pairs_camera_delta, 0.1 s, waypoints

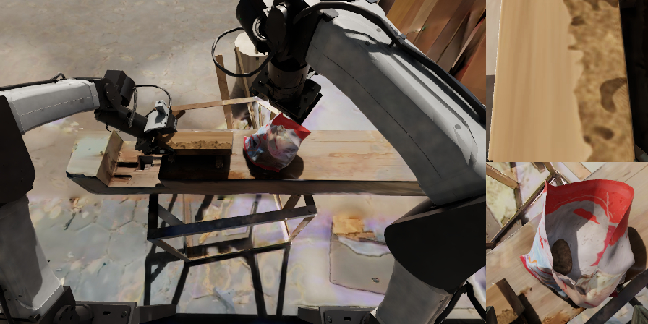R 83 -119 479, 12 11 99, 80 58 -16, 70. L -195 -55 655, 67 35 65, -2 89 -46, 57. Camera 585, -1 -50 -86

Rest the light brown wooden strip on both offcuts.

R: position x=+11 y=+4 z=+3 rotation rx=-0.6 ry=+7.3 rz=+6.2 grip=-1 | L: position x=+1 y=+15 z=+12 rotation rx=-3.5 ry=+0.0 rz=+0.0 grip=-42
